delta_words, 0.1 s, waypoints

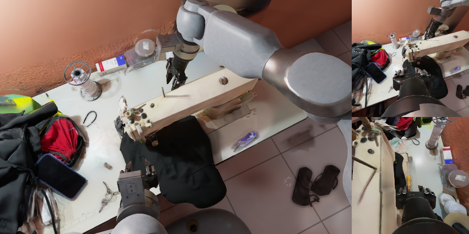R -20 791 381, -24 95 -17, -33 8 94, 45. L -101 667 99, -14 81 57, 98 5 17, 38. Camera 878, 0 95 32, 100 0 0

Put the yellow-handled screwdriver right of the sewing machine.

R left 1 down 2 tipaway 0 close 1 L right 0 tipaway 0 open 1
